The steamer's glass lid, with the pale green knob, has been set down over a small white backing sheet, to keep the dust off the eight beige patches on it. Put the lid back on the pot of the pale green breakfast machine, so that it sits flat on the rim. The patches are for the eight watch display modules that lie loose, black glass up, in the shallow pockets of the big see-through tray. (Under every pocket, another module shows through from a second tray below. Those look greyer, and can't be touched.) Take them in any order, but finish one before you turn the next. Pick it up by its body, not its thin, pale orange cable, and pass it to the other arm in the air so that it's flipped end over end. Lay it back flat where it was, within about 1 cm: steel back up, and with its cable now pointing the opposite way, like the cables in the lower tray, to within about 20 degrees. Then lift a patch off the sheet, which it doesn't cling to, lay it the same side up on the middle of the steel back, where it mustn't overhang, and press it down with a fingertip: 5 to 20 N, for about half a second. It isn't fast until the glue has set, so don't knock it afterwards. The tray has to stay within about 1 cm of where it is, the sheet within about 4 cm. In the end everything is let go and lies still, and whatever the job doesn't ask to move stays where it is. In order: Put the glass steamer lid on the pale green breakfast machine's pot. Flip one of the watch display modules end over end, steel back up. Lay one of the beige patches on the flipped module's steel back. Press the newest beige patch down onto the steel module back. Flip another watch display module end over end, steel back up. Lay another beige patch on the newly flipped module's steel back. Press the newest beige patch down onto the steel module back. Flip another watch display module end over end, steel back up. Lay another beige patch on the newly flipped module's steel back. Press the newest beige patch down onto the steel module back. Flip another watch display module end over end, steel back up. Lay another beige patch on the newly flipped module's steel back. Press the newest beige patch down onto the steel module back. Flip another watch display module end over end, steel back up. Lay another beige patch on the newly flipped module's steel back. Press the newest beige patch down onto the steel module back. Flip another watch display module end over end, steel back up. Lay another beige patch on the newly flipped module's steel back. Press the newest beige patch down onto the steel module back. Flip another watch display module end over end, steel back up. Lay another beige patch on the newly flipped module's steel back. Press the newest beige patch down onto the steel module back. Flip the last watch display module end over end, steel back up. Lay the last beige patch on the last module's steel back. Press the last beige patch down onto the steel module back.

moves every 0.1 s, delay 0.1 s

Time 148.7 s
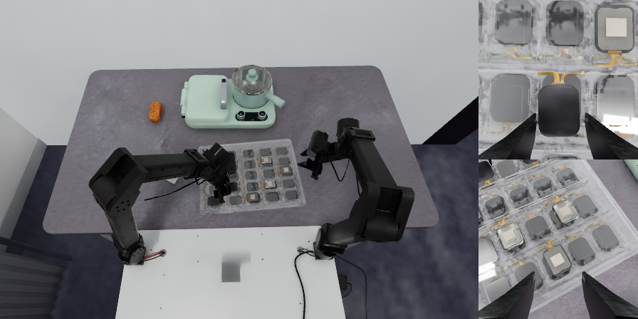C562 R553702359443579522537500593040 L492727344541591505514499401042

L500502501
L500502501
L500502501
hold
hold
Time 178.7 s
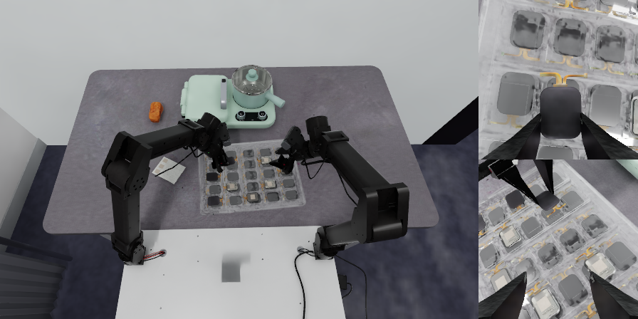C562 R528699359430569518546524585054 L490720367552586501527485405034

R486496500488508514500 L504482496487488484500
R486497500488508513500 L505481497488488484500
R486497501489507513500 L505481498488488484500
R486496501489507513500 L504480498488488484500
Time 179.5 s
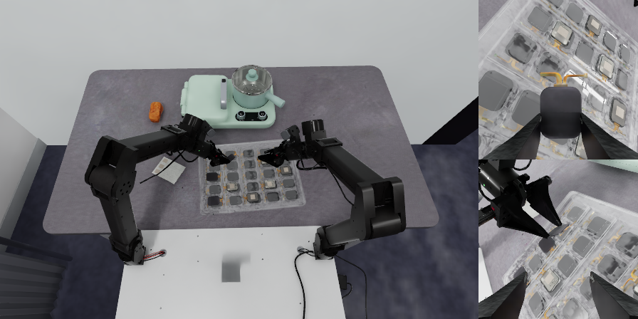C562 R517695360414548517547562563054 L491711364579562499542446427034

R486495502489508513500 L504479499489488484500
R487493503490508513500 L503479500489488484500
R487493504490508513500 L503478500489488484500
R487493504490508513500 L503478501489488483500
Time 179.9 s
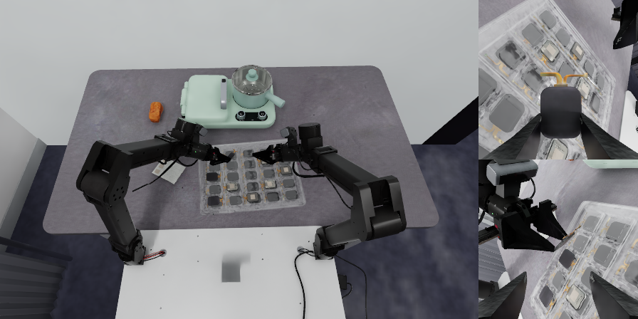C562 R513694360409538519542576550054 L491707363587549504542431442034

R487494504490508513500 L503477501489488483500
R487494504490508513500 L502477501490489484500
R487494504490509513500 L502476501490489484500
R488494506490509513500 L502477500490488484500
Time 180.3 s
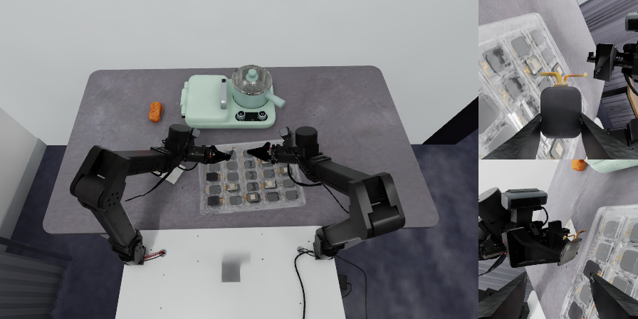C562 R507691360406524523531589533054 L492701362594532514535414462034

R488494506490510513500 L502477500490488484500
R488494506490510513500 L502477501490488484500
R489493506490510513500 L501477502490487484500
R489493506490510513500 L501477501490487485500
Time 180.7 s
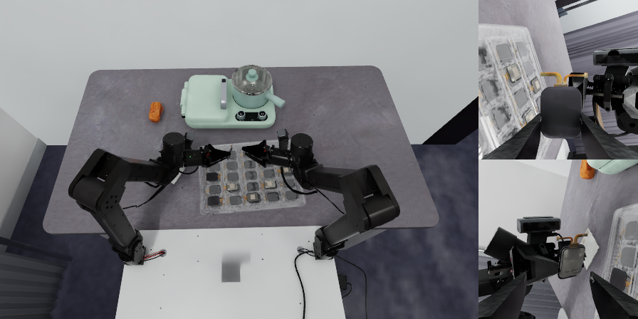C562 R502690361405513530519597517054 L492696361595518525523404481034

R489494505490510513500 L500477501490487485500
R491494505491509512500 L500479501492489486500
R493495505492508511500 L500481501493490487500
R495496504494507508500 L500483501495492490500
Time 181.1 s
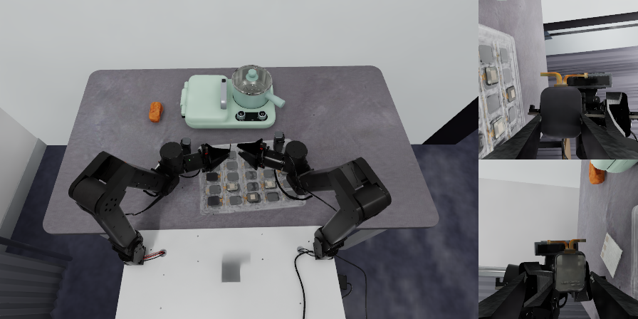C562 R497687362407504537505600504054 L492691360593507537509400496034

R497497503495506506500 L499486501496493492500
R496499504498504504500 L499489501498495494500
R494501504499503502500 L499491501499497495500
R493500504 L500492501501498497500
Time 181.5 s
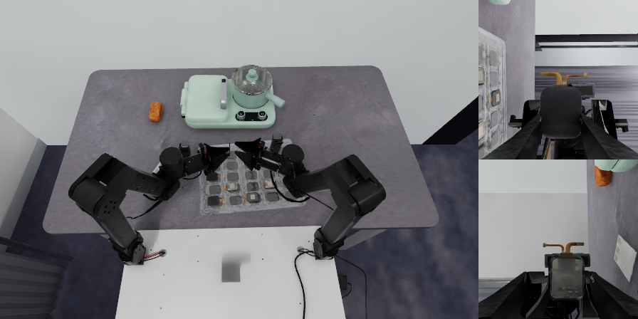C562 R495687362408501540500600498054 L492689360590503542502400502034

R493499504 L500494500
R495501504 L500495500
R495502504 L500494501
R494502504 L500495501
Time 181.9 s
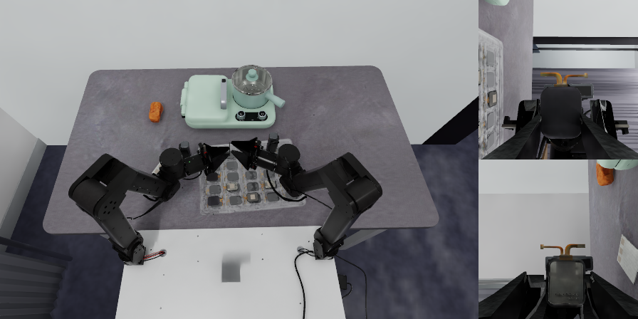C562 R492686363408500540499600499054 L492688360590502543501400502034

R495502504 L500497500
R498501503 L500497500
R501502503
R501502502
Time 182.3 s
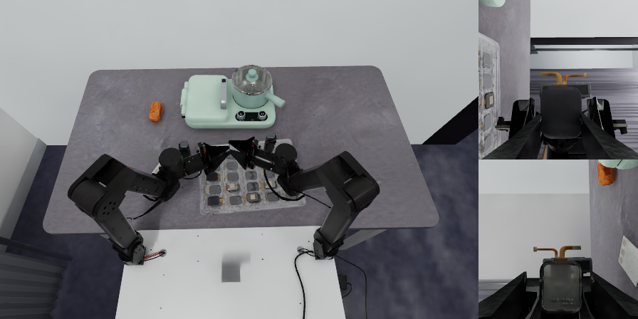C562 R491686363408500540499600499054 L492687360590501544500400501034

R501502502
R501502502
R501502502
hold
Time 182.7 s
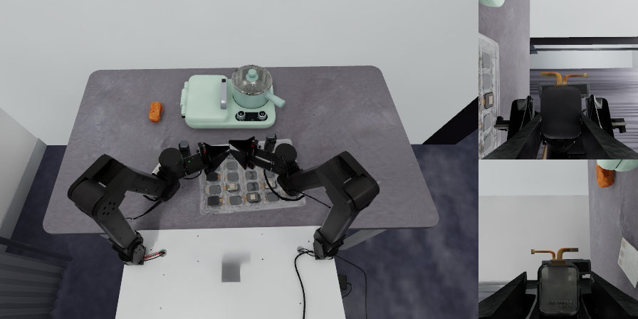C562 R491687363409500541500600499054 L492687360590501543500400501034

hold
hold
hold
hold
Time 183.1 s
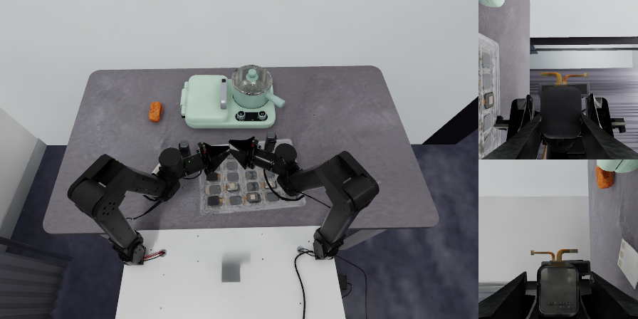C562 R491687364409500541500600499054 L492687360590501543501400501034

R500500500500500500473
R500500500500500500473
R500500500500500500484
R500500500500500500494
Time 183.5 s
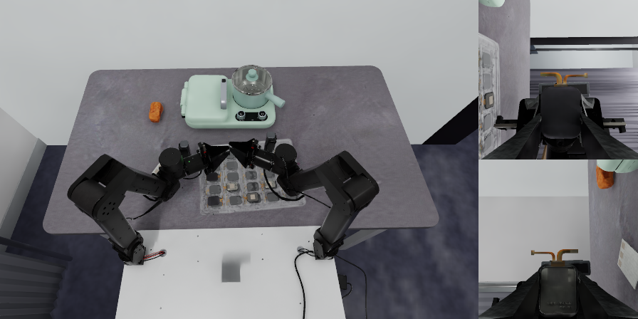C562 R491687364409500541500600499033 L492687360590501543501400501034

R500500500500500500494
R500500500500500500494
R500500500500500500504
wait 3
L500501500500500500514
L500500500500500500512
L500500500500500500508
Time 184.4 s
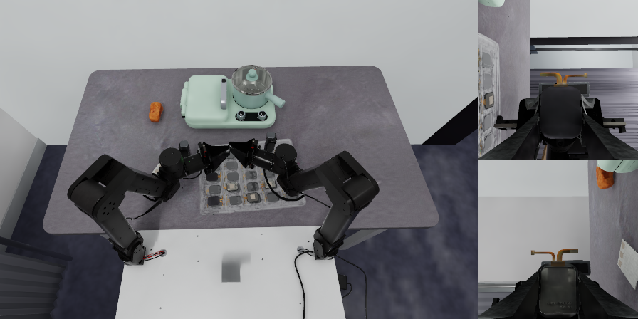C562 R491687364409500541500600499033 L492687360590501543501400501044

hold
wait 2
L489501497
L478502494500501501500
R501504500505495495500 L472506496502502507500
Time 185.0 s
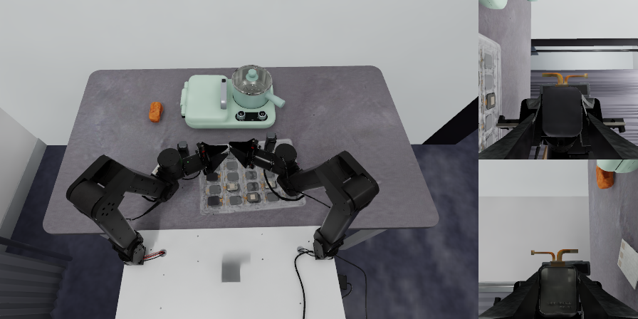C562 R491687364409500541500600499033 L488687360589501545501400501044

R502509501510490491500 L473510498504504513500
R502512501513487488500 L474517500504506518500
R501513499513486487500 L475521500504507520500
R501512499513486487500 L475520501504507521500
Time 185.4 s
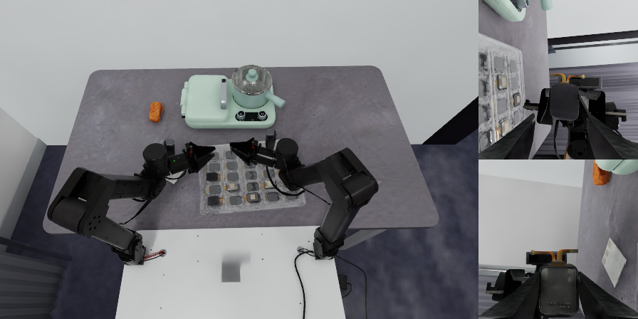C562 R492690365405505532510599512033 L479690360590514542517401496044

R501513499513486487500 L475520500504506521500
R502514499513485487500 L475520500504506521500
R502514499513485487500 L475520500505507520500
R502514499513485488500 L474519500505507520500
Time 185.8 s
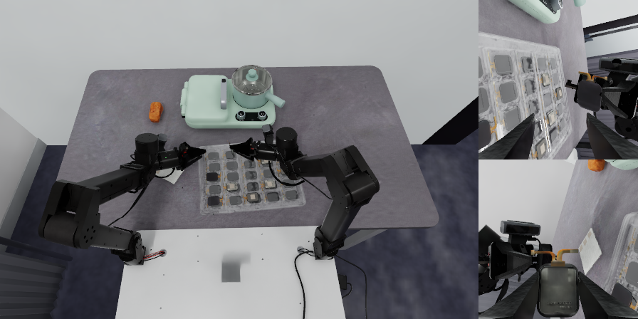C562 R493695365403518515522592533033 L468697362585538537544411489044

R503514498513486488500 L474518500505507520500
R503514498513486488500 L473519501505506520500
R503514499513485487500 L472519502505506521500
R504514499513485487500 L472519502505506521500
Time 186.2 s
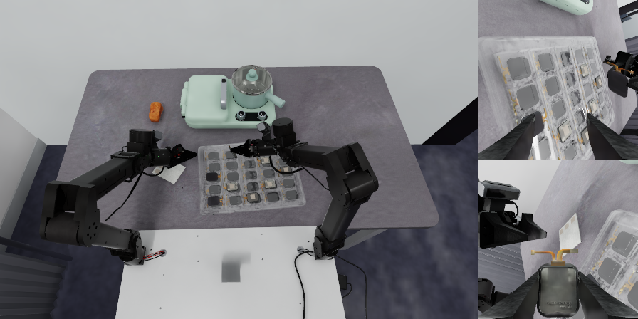C562 R493700366405532503528580553033 L458703362576556533564426480044

R505514497513485488500 L473518502505506520500
R504514497513486488500 L472518502505505520500
R504514499513486488500 L472516503505505520500
R504513499513486487500 L472516503505505520500
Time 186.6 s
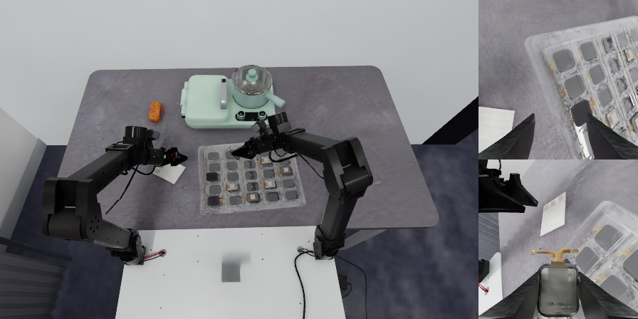C562 R495705366411546494529564571033 L448710364561572533579447471044

R504513498512486487500 L472516503504506520500
R504513498512486487500 L472516503504505520500
R504513499512486488500 L472515504505505520500
R504512499512486488500 L472515504505505520500
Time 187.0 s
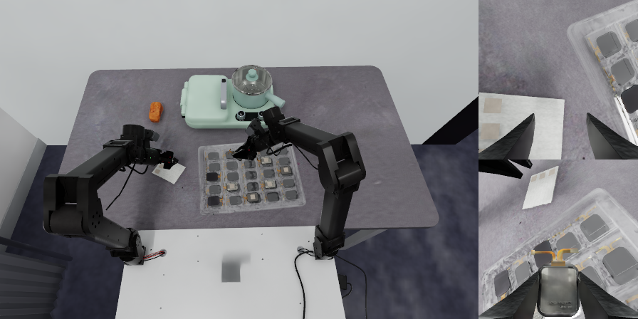C562 R496709367422561489524546585033 L438715365543584534588471462044

R504512499512486488500 L472516504504505520500
R503511498511486488500 L473515504504504519500
R503510498509488490500 L476513503504504516500
R503508498507491492500 L481510503503503512500
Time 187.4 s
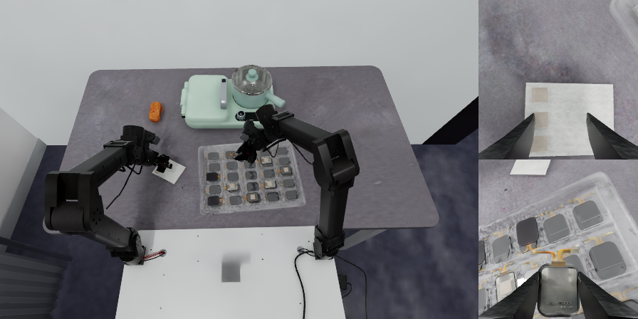C562 R498714368433573488514528595033 L428720366523590536589495455044

R503509499508490491500 L490506502502501506500
R503509500510488489500 L496503500
R502506499506492493500
R502506499505493493500
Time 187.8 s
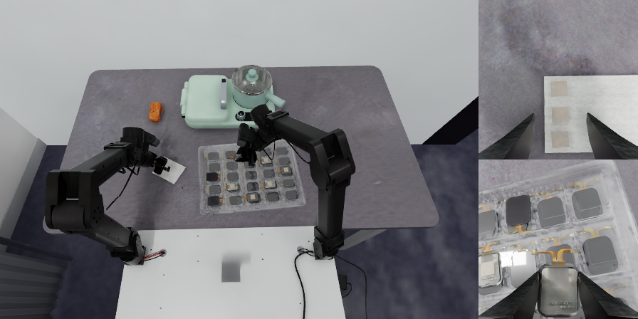C562 R499717368443582490505515599033 L426722366519591537589501454044

R502507499506492493500
R502507499506492492500
R502507499506492492500
R502507500506492492500
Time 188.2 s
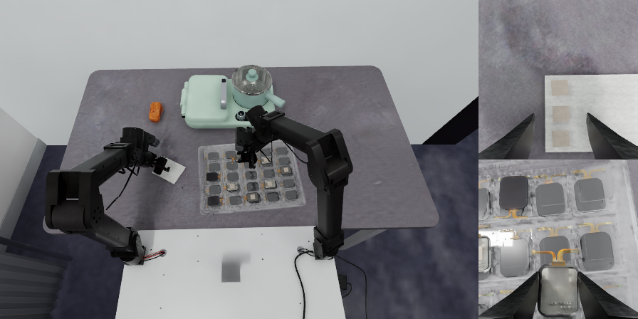C562 R500720369452588494496505600033 L425722366518591537589501454044

R502507499506491492500
R501504498503494495500
R500501497
R500500497
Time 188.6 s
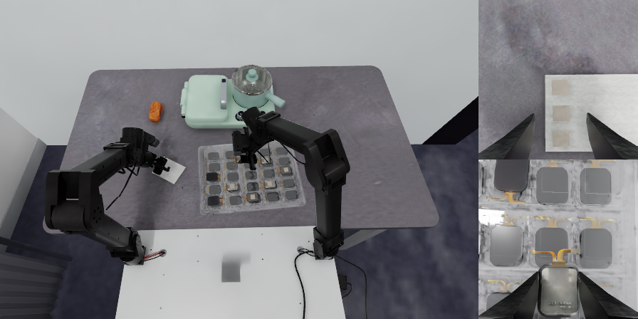C562 R500722370458591496488498599033 L425722366519591537589500454044

R500500497
R500499497
R499499498
R499499498
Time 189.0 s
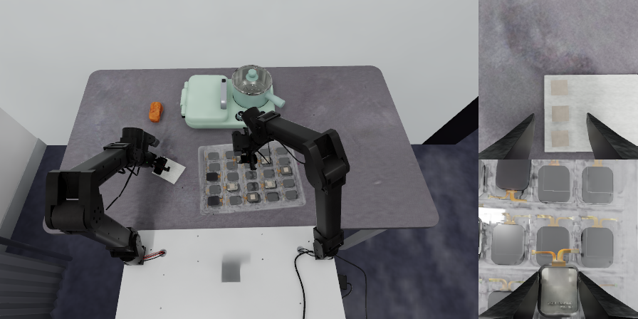C562 R501722370459591496487499599033 L426722366519591537589500454044

hold
hold
hold
hold
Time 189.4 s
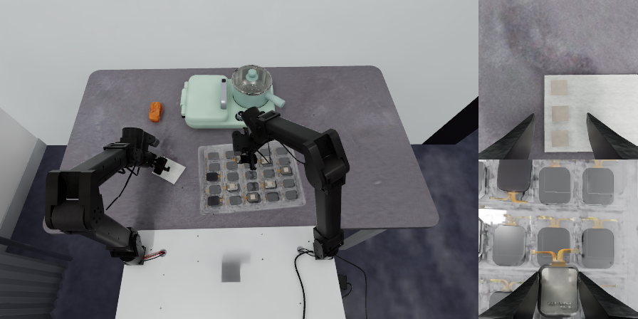C562 R500721369459591495488500599033 L426722366519591537589500454044

hold
R490504499 L504504507500499500484
R482507498 L506508513500498500484
R483506499 L506506513500498501490
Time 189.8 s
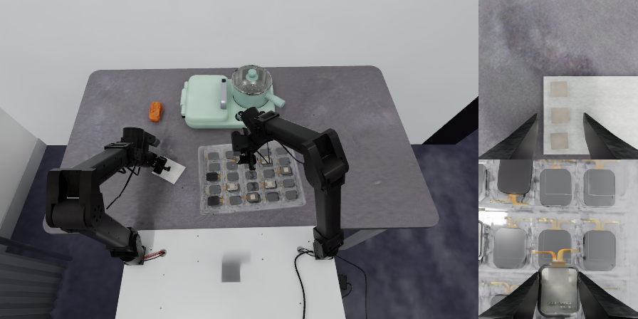C562 R498723368459591494487501599033 L427724368519591536589499455031

R486505501 L503505511
R489505504 L502505510501498501500
R488506503 L502507509
R490504503 L502505508
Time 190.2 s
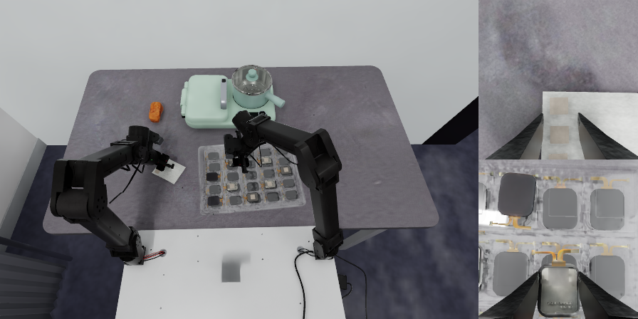C562 R493725367458591493487502599033 L428726370519591537590499457030

R494502504 L501503506501499501500
R497504504 L501503505
R499507504 L500504504
R499508503 L500506504
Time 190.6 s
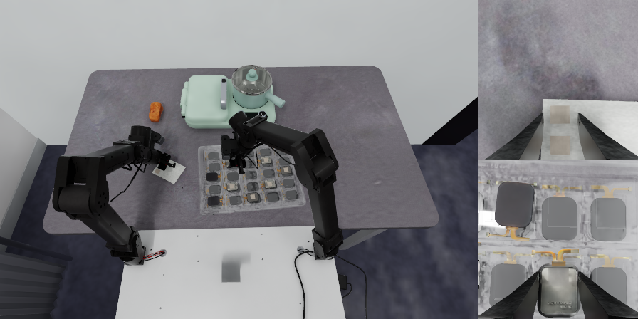C562 R490726367458591494487501599033 L428728372518591537591499458030

R499509502 L500506503
R499508502 L500505502
R500505503 L500503501
R501502503 L499502500
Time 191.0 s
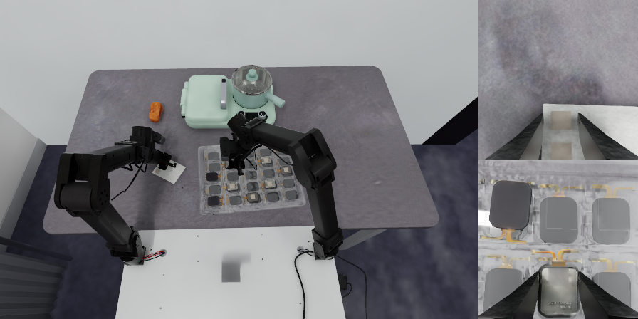C562 R490728367458591494487501599033 L429729373518591538591499458030

R501502503 L499502500
R501502503 L499502500
R501502503
R501501502
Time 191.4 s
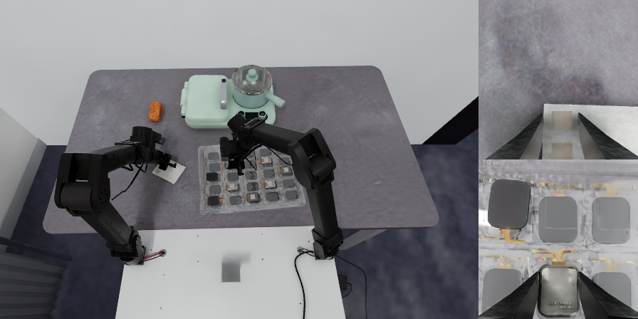C562 R490728367458591494487501599033 L428729373518591538591500458030

hold
R501501502
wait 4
R501500501501501500514 L500500500500500501480
R501500500501500500510 L500500500500500501480
R501501499500500500505 L500501499499500500488
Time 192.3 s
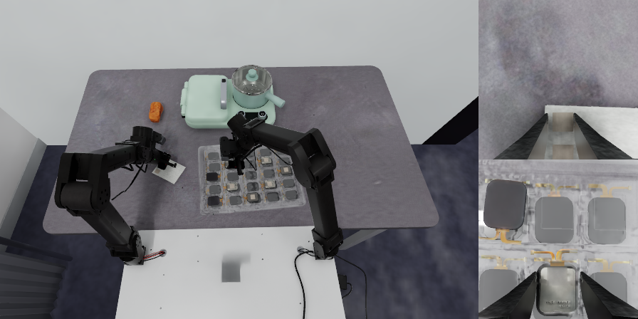C562 R489728369458591497488498599044 L429729373517591538591501458016

R502501496 L499501499499499500494
R501501496 L499500499499499500494
R501501496 L499500499499499500494
R500497496 L500497500499500500504
R500494496 L500494501
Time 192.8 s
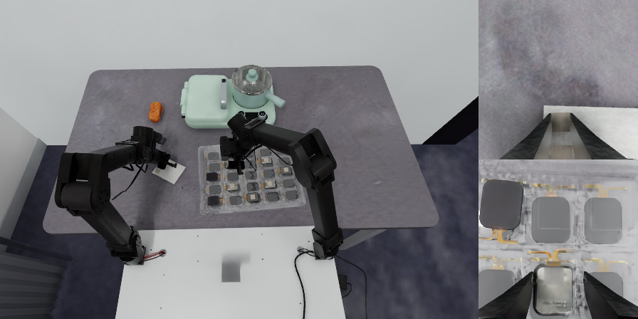C562 R490728368458591496488498599043 L428729373517591537591500458016

R504481496499506503500 L505481500500507500500
R508468497501512507500 L509469501502513500500
R513468500502513508500 L521474500502517499500
R516475501502510508500 L531487497501518498500
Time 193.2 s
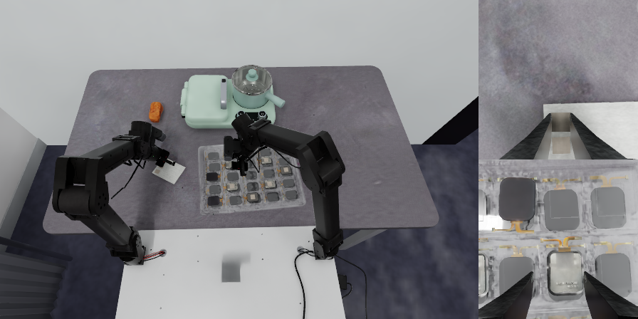C562 R495721366456590500499499600043 L431722373520592535586502448016

R519482498501508507500 L536496495500518498500
R519481497502507507500 L535496497501517499500
R519479499503507508500 L535496498501517499500
R519480499503507508500 L536495498501517498500
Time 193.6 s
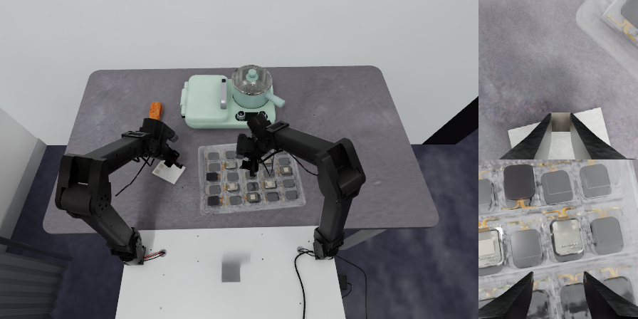C562 R505717363453588505509499600043 L443721371527592529573501431016

R519480499502507507500 L536496497501516498500
R519480498502507507500 L536496497501516498500
R520480497502507507500 L536496497501516498500
R520481497502507507500 L535495497501516498500
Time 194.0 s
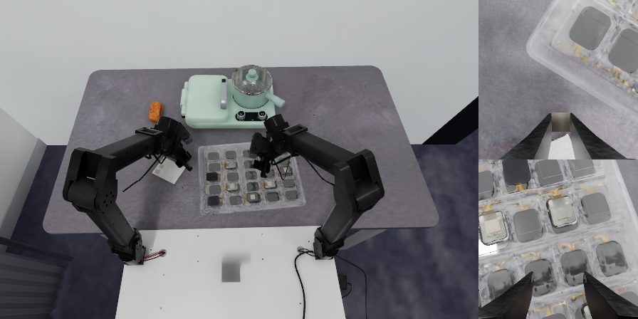C562 R515712362449586511519499598043 L455721370532592523558500419016

R520480497502507507500 L535495496501517498500
R521480497502507507500 L536496496500517498500
R521480496502507506500 L536496496500517498500
R521481496502506506500 L536496495500516498500
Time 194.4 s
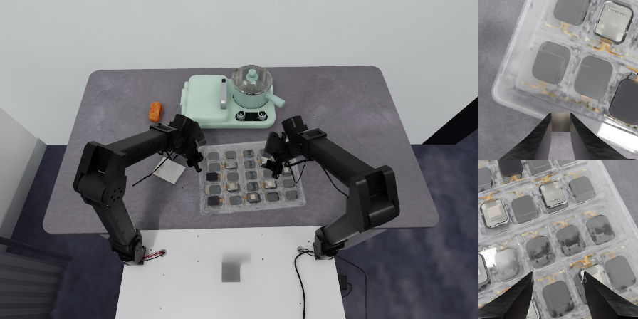C562 R525708360447583517530500595043 L468721370536592516541500409016

R519482496503505506500 L533496495500515498500
R516484497503504506500 L528496496500514498500
R511485498503503505500 L523497496500511498500
R505488500502501504500 L515497497500507498500
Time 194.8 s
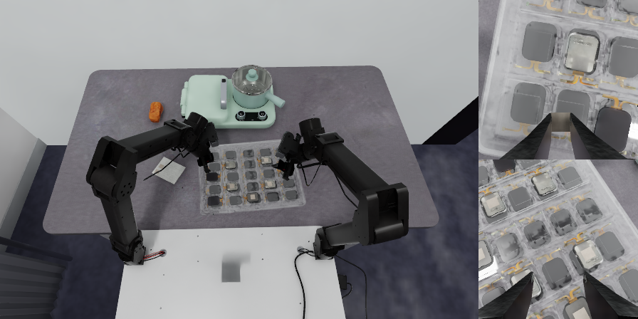C562 R533704358445581522537500593043 L477720369538592510526500403016

R499491502502500503500 L514497497500506498500
R496492503503499503500 L514497498500506498500
R496492504503499503500 L515497498500506498500
R496491504503499503500 L513497498500506498500
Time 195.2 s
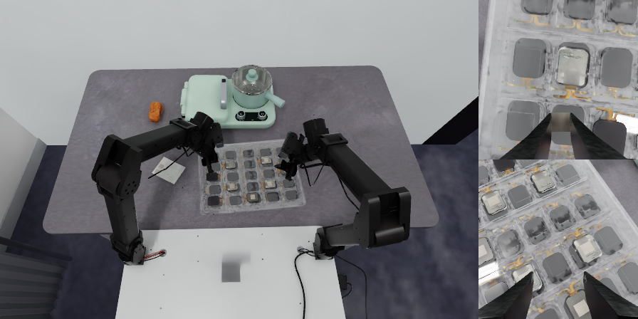C562 R533704358445581521538501593043 L481720368538592508520500402016

R496492504503499503500 L512497498500506498500
R497493504503499502500 L512497497500505498500
R498495503 L512497497500505497500
R499497502 L510497498499504497500
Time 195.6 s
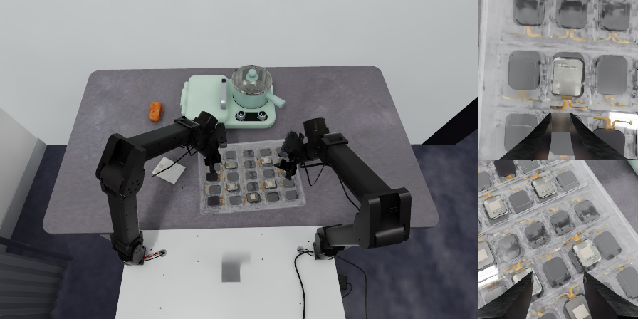C562 R533702358443579522537500593043 L484720368539592507515501401016

R500498501 L507497498499503498500
L506497498
L505497498
L505497499
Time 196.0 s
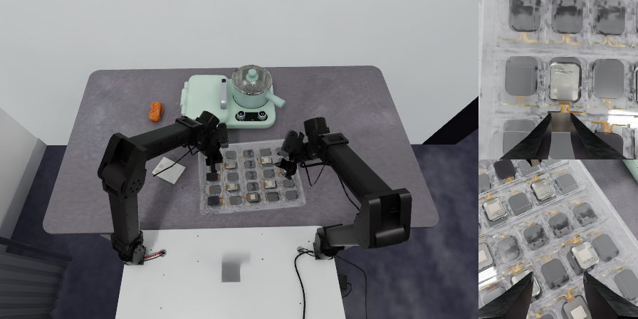C562 R532702359443579523537500593043 L485720368539592505514500401016

L505498499
L504498499
L502499499
hold
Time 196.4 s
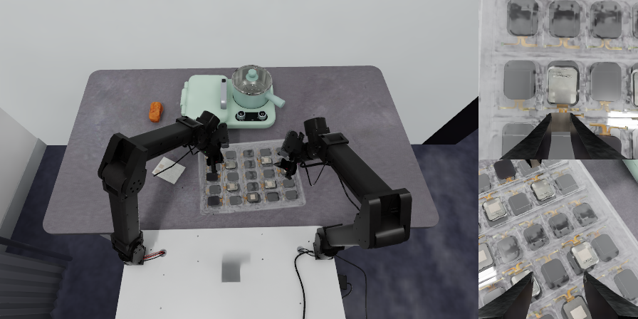C562 R532702359443579523537500593043 L485720367540592505513499401016

hold
hold
L509503501501502499500
L515506501
L514506500500502500500
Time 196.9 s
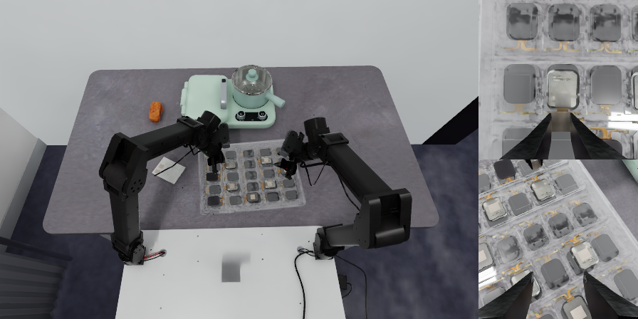C562 R532702359443579523537500593043 L488721368541591504511500401016

L510506500500502500500
L508506501
L507507500
L507506500500501500500
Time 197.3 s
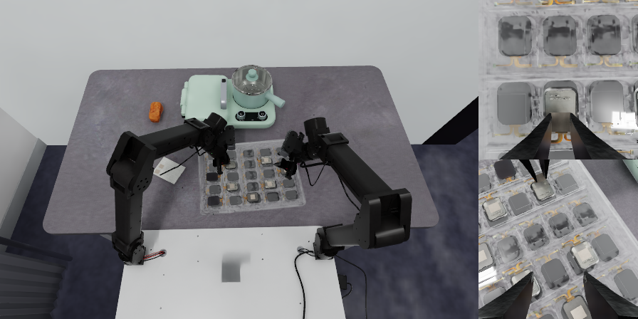C562 R532702359443579523537500593043 L492723367541591503508500400016

L504504501
L502505501
L501506501
L501508501
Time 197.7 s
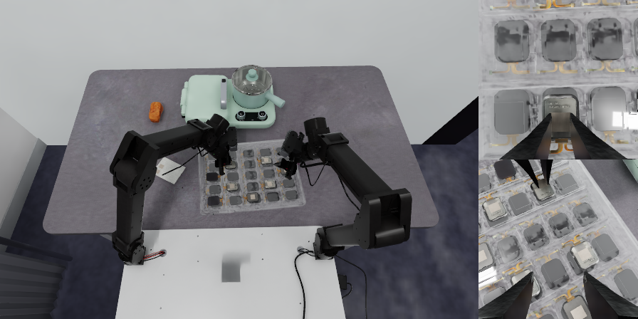C562 R532702359443579523537500593043 L493724368541591503508500400016

L501507500
L500505499
L499503498
L499503499
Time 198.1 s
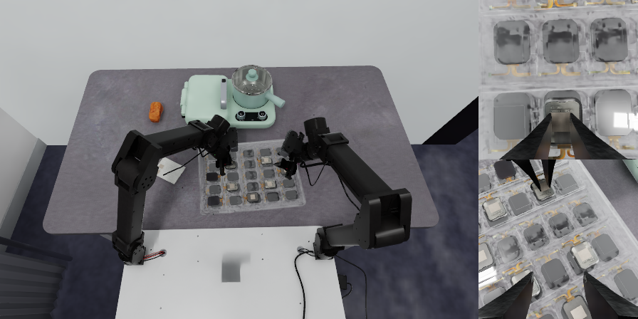C562 R532702359443579523537500593043 L493726368541591503507500400016

L499502499
hold
hold
L499501499500500501514
L500501500500500500508
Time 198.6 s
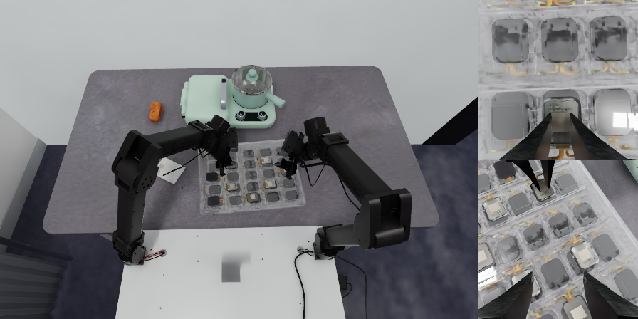C562 R532702359443579523537500593043 L493726368541591503508500400019

hold
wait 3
L499497500
L499493500
L499493506507500501500
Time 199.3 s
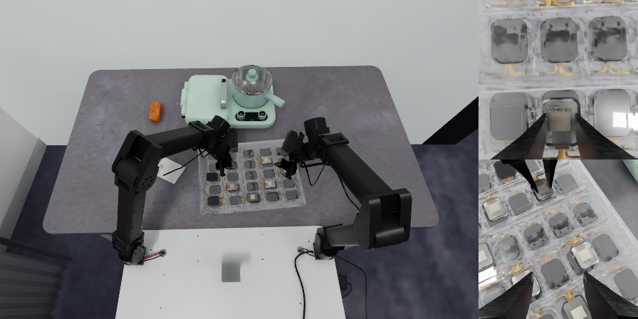C562 R532702359443579523537500593043 L493726367541591503507500400024

L498494513514500501500
L500498512512500501500
L501502507506500500500
L499507500501500501500
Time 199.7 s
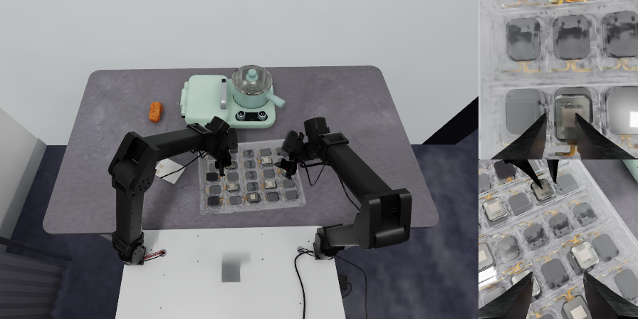C562 R532702359443579523537500593043 L493726371540591513508511401024

L495512496499500503500
L494513495498500503500
L493514494497500504500
L493514494497500504500
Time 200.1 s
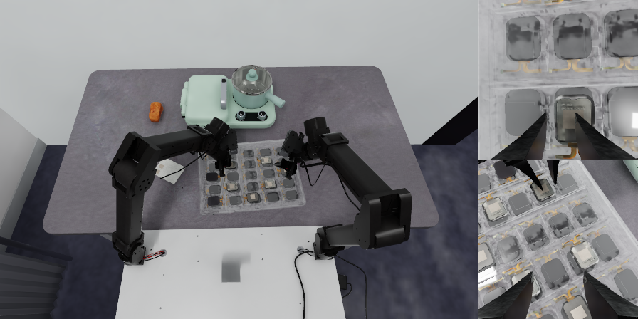C562 R532702359443579523537500593043 L493727370540591513508511401024

L493513494498500505500
L493513494498500505500
L494513494498500504500
L496509496498501503500
L498505497499501502500
L499493500501500501500
L501481502502500500500
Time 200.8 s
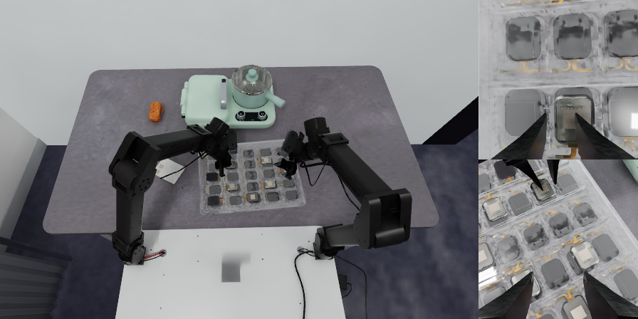C562 R532702359443579523537500593043 L493727370541591513508510401024

L501475501
L502471502
L495483490
L488495479499500501500
